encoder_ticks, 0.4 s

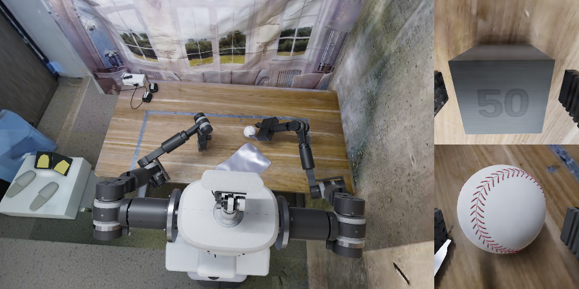R joints -65 77 76 -79 54 76 -58, 613 -149 61, 27 65 -72, 93 -38 0, 80. L joints -120 -95 144 -87 -23 107 18, 510 153 48, 0 0 -100, -97 -25 0, 80. Camera -172 26 1388, 45 3 -89, 7 -100 0
1313,2927,2914,1153,2667,2915,1388,80,685,973,3685,1063,1791,3267,2248,80

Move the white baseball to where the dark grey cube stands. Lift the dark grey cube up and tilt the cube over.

1317,2949,2905,1191,2653,2888,1371,80,695,975,3691,1082,1799,3242,2256,80
